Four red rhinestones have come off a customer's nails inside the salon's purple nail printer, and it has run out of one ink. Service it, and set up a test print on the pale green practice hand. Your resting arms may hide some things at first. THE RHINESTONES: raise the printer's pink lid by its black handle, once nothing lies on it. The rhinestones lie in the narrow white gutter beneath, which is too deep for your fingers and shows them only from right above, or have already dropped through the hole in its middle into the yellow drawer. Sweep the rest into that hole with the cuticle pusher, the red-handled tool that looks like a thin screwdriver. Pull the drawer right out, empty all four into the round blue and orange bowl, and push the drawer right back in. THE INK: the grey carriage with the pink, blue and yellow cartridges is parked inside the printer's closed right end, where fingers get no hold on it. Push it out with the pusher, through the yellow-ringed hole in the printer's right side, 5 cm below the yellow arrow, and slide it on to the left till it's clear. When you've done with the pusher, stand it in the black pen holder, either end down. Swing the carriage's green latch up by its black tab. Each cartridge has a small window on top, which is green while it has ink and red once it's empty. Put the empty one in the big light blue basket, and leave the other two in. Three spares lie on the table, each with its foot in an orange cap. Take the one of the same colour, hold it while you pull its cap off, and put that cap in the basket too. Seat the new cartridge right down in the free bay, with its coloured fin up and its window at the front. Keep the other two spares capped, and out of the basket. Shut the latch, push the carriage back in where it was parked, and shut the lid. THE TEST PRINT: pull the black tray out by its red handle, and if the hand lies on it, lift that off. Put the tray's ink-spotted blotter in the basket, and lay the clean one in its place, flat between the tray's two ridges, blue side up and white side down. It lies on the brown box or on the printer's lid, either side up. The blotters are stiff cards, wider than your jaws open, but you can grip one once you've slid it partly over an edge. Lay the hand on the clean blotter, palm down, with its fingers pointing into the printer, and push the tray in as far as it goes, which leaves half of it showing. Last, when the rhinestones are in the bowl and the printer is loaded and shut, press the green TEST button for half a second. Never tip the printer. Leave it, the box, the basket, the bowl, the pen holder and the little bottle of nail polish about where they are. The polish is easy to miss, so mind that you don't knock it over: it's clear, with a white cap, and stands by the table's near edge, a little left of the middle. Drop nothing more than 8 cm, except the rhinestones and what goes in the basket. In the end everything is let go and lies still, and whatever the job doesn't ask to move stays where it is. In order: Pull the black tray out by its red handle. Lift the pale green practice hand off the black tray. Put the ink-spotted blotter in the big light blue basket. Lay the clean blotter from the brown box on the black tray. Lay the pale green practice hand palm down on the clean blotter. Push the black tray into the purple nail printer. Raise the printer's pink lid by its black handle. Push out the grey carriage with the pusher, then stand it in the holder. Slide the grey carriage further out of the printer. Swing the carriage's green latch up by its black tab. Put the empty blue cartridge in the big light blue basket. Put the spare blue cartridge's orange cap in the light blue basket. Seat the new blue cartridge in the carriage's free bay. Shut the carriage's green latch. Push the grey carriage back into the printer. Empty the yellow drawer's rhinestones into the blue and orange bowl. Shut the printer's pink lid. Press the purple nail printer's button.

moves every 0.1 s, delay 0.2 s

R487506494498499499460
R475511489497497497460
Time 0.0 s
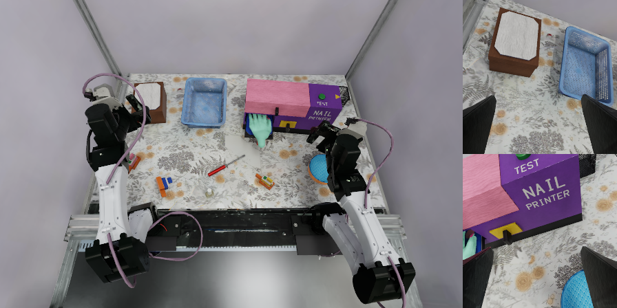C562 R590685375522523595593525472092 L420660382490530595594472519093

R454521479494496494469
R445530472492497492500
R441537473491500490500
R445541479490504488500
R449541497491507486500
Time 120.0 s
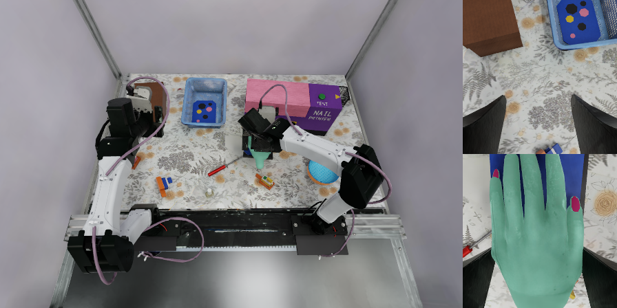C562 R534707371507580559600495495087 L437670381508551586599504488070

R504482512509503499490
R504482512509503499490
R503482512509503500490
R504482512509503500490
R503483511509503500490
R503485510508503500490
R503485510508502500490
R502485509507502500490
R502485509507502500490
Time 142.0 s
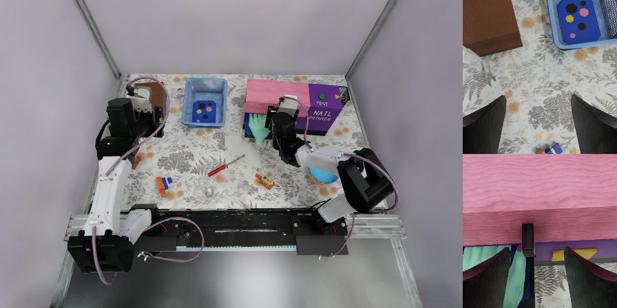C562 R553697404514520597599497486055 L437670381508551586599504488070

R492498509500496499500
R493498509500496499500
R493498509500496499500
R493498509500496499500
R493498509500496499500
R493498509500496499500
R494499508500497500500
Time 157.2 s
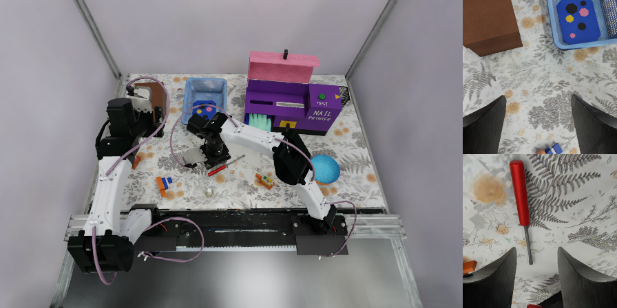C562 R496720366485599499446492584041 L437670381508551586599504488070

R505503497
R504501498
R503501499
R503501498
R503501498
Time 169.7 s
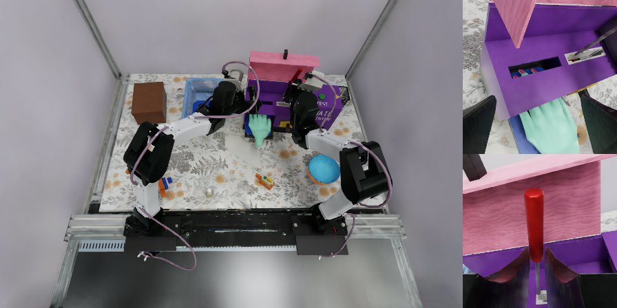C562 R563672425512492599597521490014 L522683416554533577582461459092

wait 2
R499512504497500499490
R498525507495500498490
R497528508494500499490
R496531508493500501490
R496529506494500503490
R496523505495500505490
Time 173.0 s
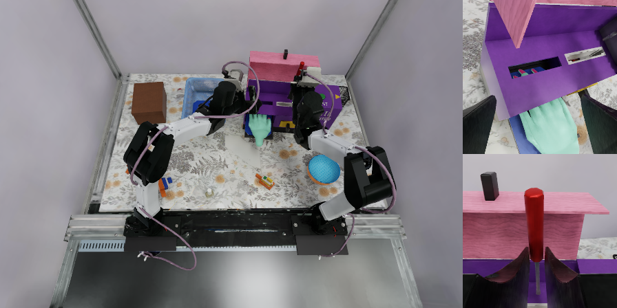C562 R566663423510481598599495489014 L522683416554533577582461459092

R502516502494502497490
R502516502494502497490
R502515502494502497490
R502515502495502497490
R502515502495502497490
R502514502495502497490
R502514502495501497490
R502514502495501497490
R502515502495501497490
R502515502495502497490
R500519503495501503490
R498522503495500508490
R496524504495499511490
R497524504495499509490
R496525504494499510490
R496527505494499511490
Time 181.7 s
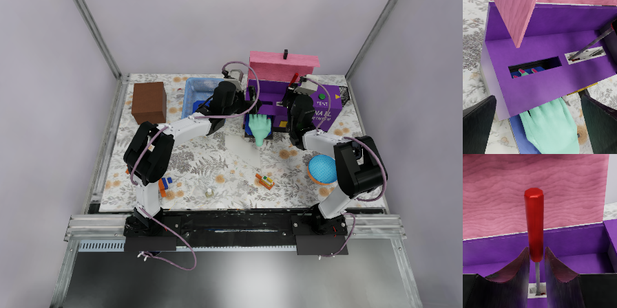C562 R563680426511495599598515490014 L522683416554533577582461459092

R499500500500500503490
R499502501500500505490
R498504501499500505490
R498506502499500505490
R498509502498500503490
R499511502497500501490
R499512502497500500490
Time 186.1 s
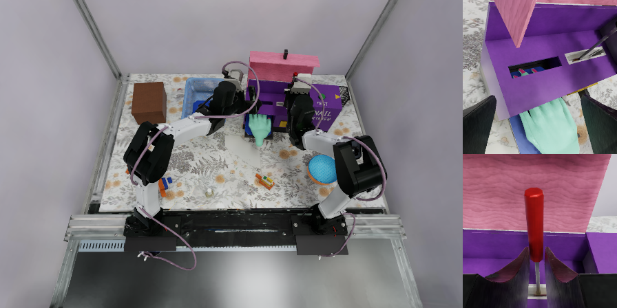C562 R567678426511492599599490488014 L522683416554533577582461459092

R506467459500500503490 L554492512502496520500
R506482447493499503490 L547498511502496518500
R505494441487499503490 L535508511500496516500
R508508439485500505490 L516517510498496513500
R515520438483502507490 L509517512498496510500
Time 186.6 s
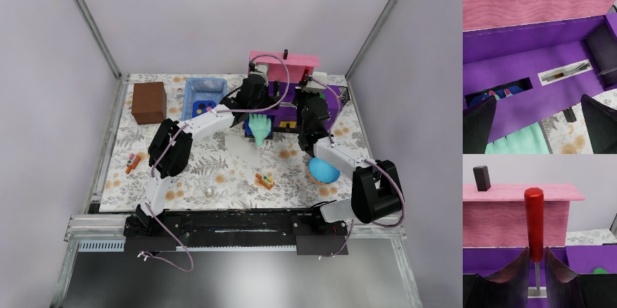C562 R570661413512484598599496487014 L543680419550538578586472459092

R535532441489508515490 L501510509499497507500
R552538444496513523490 L500500505501498504500
R567542450503517530490 L498494504502499502500
R575540456508520534490 L499490504503499501500
R574537465512519536490 L499489504503499501500
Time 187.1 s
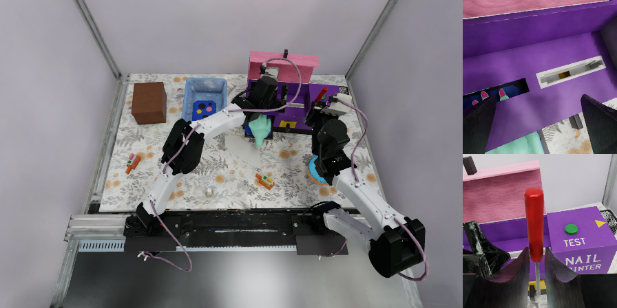C562 R581663390520491597597514481014 L547687422544546578590478462092

R570538472514516537490 L500489504
R565541483515512537490 L500490504
R561541490518510537490 L500489504
R557536496522508536490 L500490504
R556532500524508535490 L500490504
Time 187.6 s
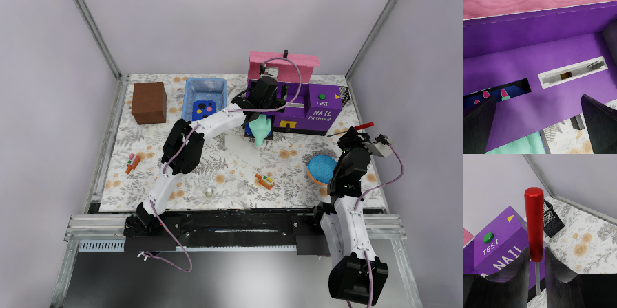C562 R617680375558495581569555453014 L547687422543546578590479463092

R544522511527510534490 L500490504
R532509520531512532490 L500490504
R515496533533515530490 L500490504
R512486537534521528490 L501491503
R511479543531519525490 L501495502
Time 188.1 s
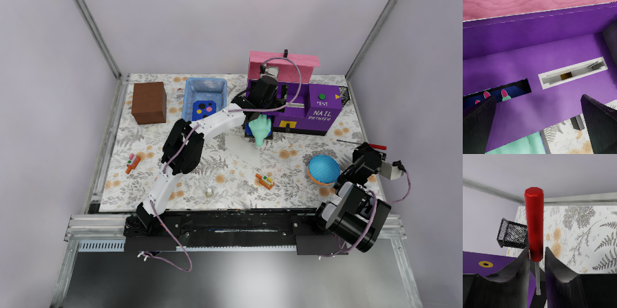C562 R636705375572519567522585452014 L547686422543545578590479463092

R513483542526517524490
R513487536518508518490 L499504500
R509492533511499512490 L499504500
R505496529505492506490 L500504500
R501498528501488503490 L500504500
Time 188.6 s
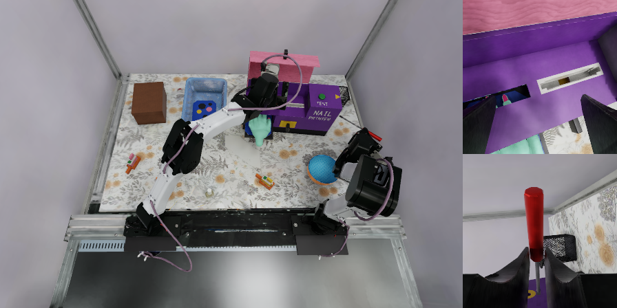C562 R638702392576523561489597477014 L547683423543543579590480463092

R500495522501489502490 L500504500
R498491516502491500490 L500504500
R497492511501494500490 L500504500
R498494508500496499490 L500504499
R499494507500497499490 L500503500
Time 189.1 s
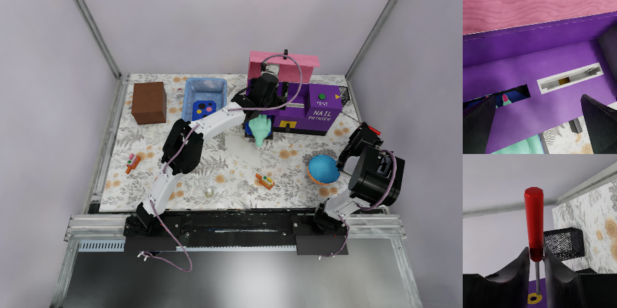C562 R638702398570525567486597478014 L547684423543543579591480462092

R500494507
R500494507
R500494507
R500494507
R500494507
R500495506
R500499503
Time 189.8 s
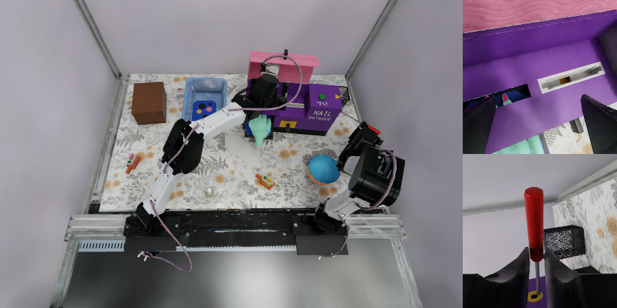C562 R638702399569525568486597479014 L547684423542544579591480463092

R499502501
R499504500
R500503499
R500503499
R500503499
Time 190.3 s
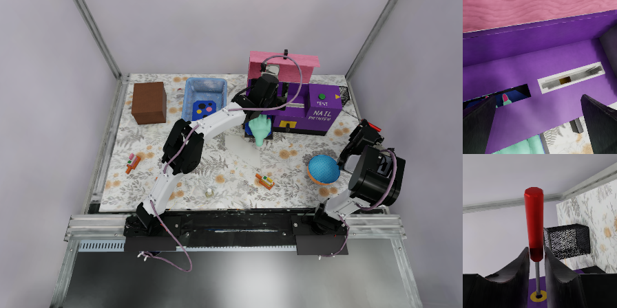C562 R638700400568524569487597479014 L547684423542544579591480463092

R500502499
R500502499
R500503499
R500502499
R500502499
R501502504499497500490
R502501509499494500490
R502501509499494500490
R501499510499493499490
R499499509499492499490
R499500510499492499490
R500500510499492499490
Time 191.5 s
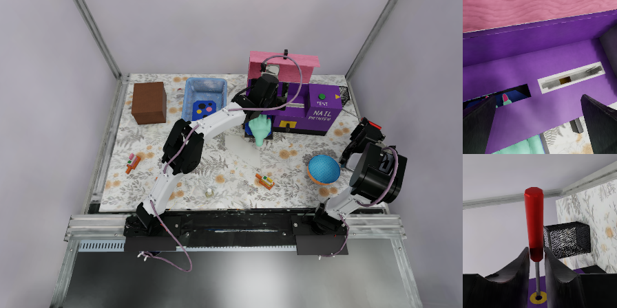C562 R638700402564524573488597478014 L547684423542544579591480463092

R499501510499492500490
R499499511499492499490
R499499508499494499490
R499501505499495499490
R498502502499497500490
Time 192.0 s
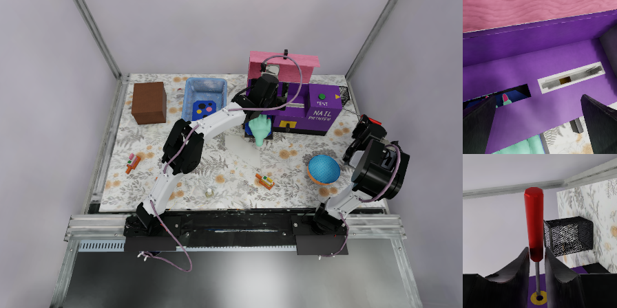C562 R639700406558524578490597478014 L547684423542544579591480463092

R499502500
hold
hold
hold
hold
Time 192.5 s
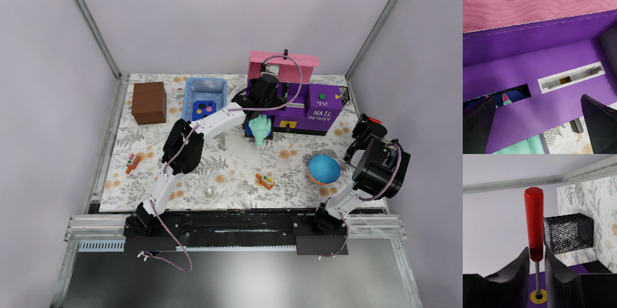C562 R638700407556524579491597477014 L547684423542544579591480463092

hold
hold
hold
hold
R500498500
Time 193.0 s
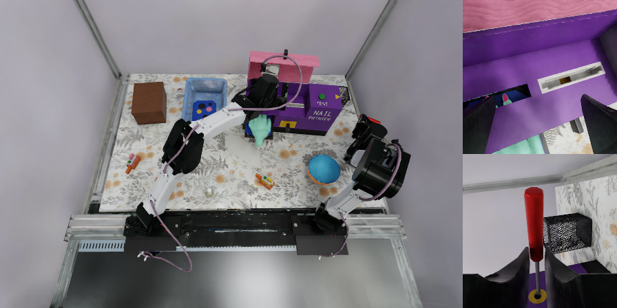C562 R638701407556525579491597476014 L547684423542544579591480463092

R500498500
hold
hold
hold
hold
R500498500
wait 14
R500498500
hold
hold
hold
hold
hold
hold
hold
hold
R501501501
R501502500
R501502500
R500502500
R500502500
R500502500
R500502500
R500502500
R500502500
R501502500
R501502500
R500502500
R500502500
R500502500
R500502500
R500502500
R501502500
R501502500
R500502500
R498502501
R495502501
R493502502
R492502503
R490502504
R489502504
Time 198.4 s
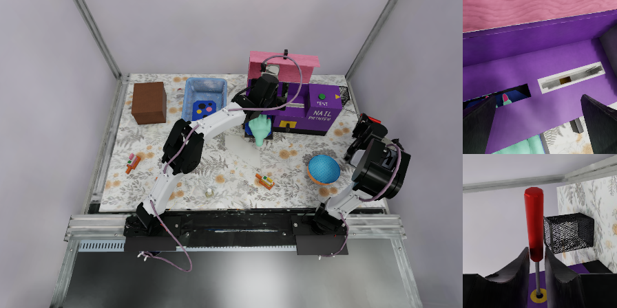C562 R638700407556524580491597477014 L547684423542544579591480463092

R490502503
R491502503
R492502502
R493501502
R493501501
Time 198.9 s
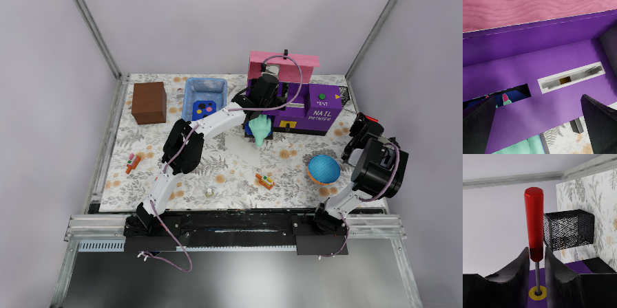C562 R635700408556524579492597476014 L547684423542544579591480463092

R493501501
R493501501
R493501501
R493501501
R493501501
R493501501
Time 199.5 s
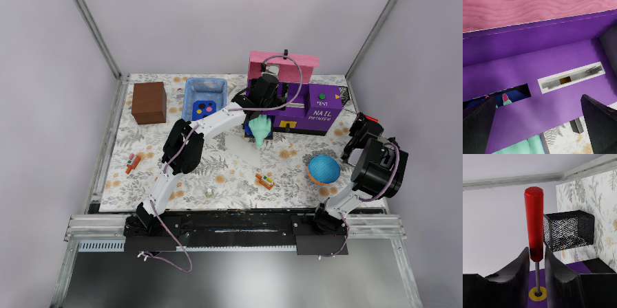C562 R636700408557524579492597476014 L547684423542544579591480463092

R494501501
R494501501
R494501501
R494501501
R494501501
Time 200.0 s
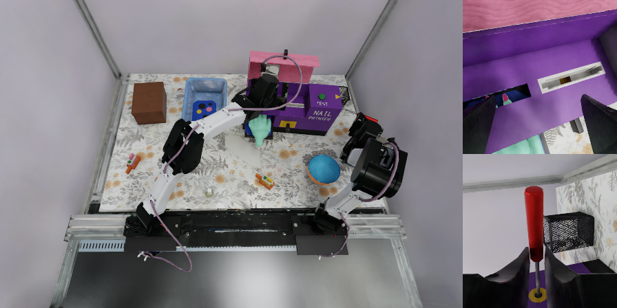C562 R636700408558524578491597476013 L547684423542544579591480463092

R494501501
R494501501
R495500501
R497500500
hold
hold
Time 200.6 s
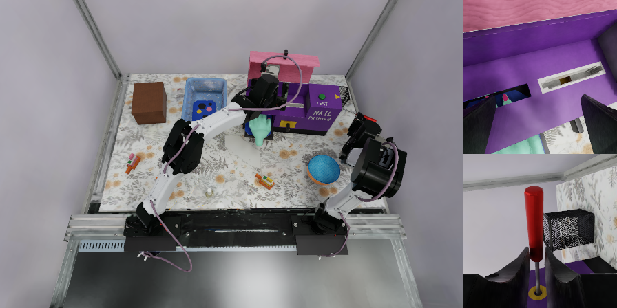C562 R634700409558525578491597476014 L547684423542544579591480463092

R497500504500495500490
R495500509500492499490
R493500512500489499490
R491500515500487499490
R491500518500485499490
R489500519500484499490
R488500519500483499490
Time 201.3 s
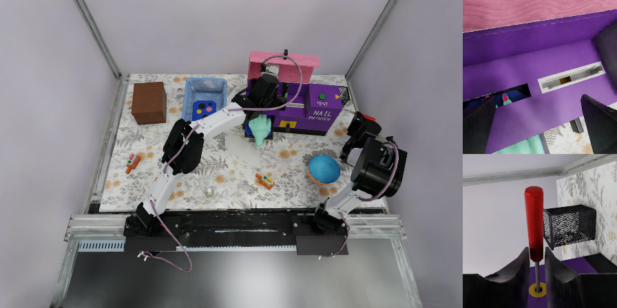C562 R633700410554525581491597476014 L547684423542544579591480463092

R488500518499484499490
R487500517499484499490
R486500516499484499490
R485501515500484499490
R484501514500484499490
